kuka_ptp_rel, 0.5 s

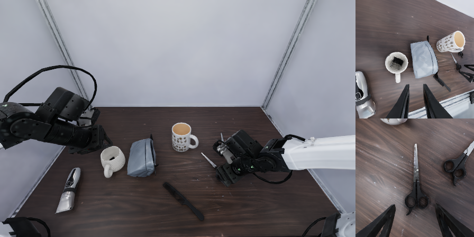R joints 43 87 42 -20 4 9, 245 -183 36, 36 24 -90, 56 -83 -1, 73. L joints -31 66 58 -49 -1 -37, 255 247 189, 48 -28 -83, 2 -94 33, 23. Camera -87 6 578, 78 0 -63, 0 -100 0

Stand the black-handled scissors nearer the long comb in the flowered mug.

R: PTP_REL {A1 0.11, A2 2.66, A3 -1.57, A4 1.50, A5 0.14, A6 0.04}
R: GRIP(73.7)
L: GRIP(22.9)
